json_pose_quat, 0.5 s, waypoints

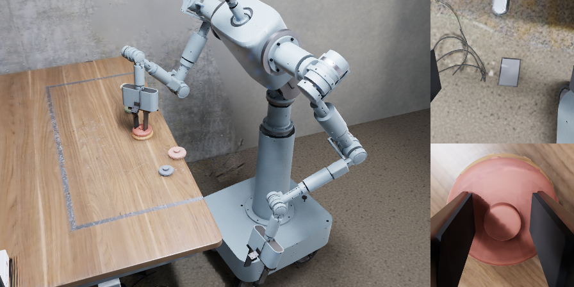R 519 -236 50, 10 8 -99, 60 -80 0, 37. L 352 409 -324, 32 1 -95, -1 -100 -1, 88. Base. Camera 1067 1320 1154, -41 -69 -59, -86 51 0
{"right": {"position": [0.519, -0.236, 0.050], "rotation": [0.020, -0.946, -0.317, -0.060], "gripper": 0.037}, "left": {"position": [0.352, 0.409, -0.324], "rotation": [0.006, -0.987, 0.007, -0.160], "gripper": 0.088}, "base": [0.000, 0.000, 0.000]}

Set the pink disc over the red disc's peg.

{"right": {"position": [0.516, -0.231, 0.066], "rotation": [0.020, -0.947, -0.314, -0.060], "gripper": 0.038}, "left": {"rotation": [0.006, -0.987, 0.008, -0.161]}}
